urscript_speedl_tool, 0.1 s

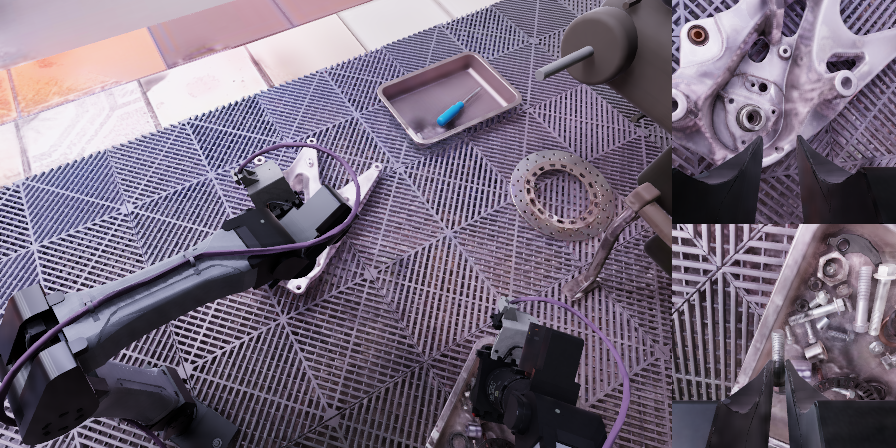R 226 720 95, -3 91 42, 98 11 -16, 8. L -67 650 348, -15 67 72, 88 -24 41, 25. Camera 804, 0 87 49, 100 0 0

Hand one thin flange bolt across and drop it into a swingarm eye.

speedl(in_tool([0.002, -0.101, -0.006, 0.22, -0.26, 0.66]), a=5) # right
rq_move(255) # right
speedl(in_tool([0.004, 0.016, -0.061, -0.30, 0.08, 0.05]), a=5) # left
rq_move(184) # left
